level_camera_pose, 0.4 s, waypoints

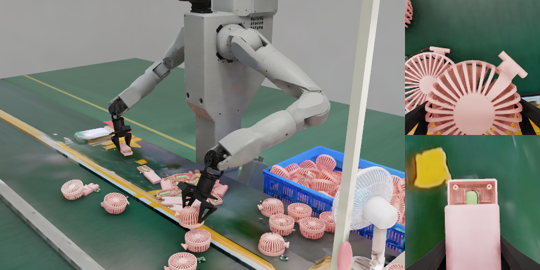R -399 844 2111, 21 89 -39, -87 -1 -50, 45. L -34 803 1383, -39 88 -28, -60 -2 80, 85. Base. Head 21 62. Camera 895, 0 34 94, 100 0 0
R400711778521589461413499450045 L491701596461588472440498580085 B500500500 E500500

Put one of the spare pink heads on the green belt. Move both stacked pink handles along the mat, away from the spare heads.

R399720781523589461413500450072 L484699586463587468434499575044
